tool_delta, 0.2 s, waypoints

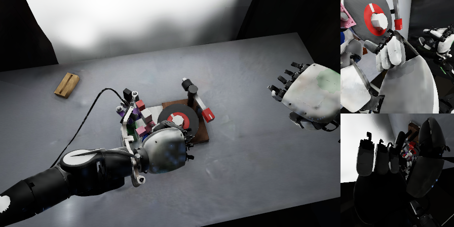R 271 452 234, -31 95 6, 66 27 -70, 34, tips 43 104 69, 46 44 74, 27 74 5, 40 74 -9, 51 73 -27. L -19 553 179, 8 100 6, 99 -8 13, 5, tips 36 -90 66, 34 -58 66, 12 -75 5, 24 -77 -10, 38 -77 -26. Camera 640, 0 90 43, 100 0 0

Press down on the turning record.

R500500500500500500506t500500500 L493478521506496496499t500499500i500501500l500500500
